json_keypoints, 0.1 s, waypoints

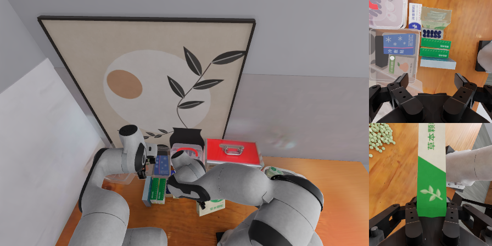R 177 -62 178, -47 -34 -82, -76 -31 56, 39. L 330 224 316, -1 -1 -100, -100 -1 1, 85. Camera -76 32 1139, 65 -3 -76, -6 -100 -1
{"right": {"points": [233.2, -21.4, 276.6, 199.7, -52.4, 161.7, 154.6, -71.0, 195.1]}, "left": {"points": [331.0, 225.2, 435.9, 277.2, 223.7, 316.5, 382.2, 225.1, 315.4]}}

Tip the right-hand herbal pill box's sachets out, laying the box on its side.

{"right": {"points": [205.0, -58.7, 234.9, 223.7, -111.5, 124.7, 164.4, -114.2, 132.1]}}
